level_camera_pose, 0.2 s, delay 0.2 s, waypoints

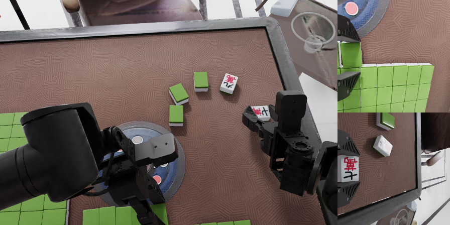R 234 716 404, -5 60 80, 100 0 6, 49. L -20 717 149, 37 90 -24, 8 -29 -95, 56. Camera 752, 0 87 49, 100 0 0
R558679351495560580600500506049 L495679287537590476508471405056

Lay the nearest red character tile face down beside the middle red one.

R558671352494560580600501507005 L495673288536592483509479403057
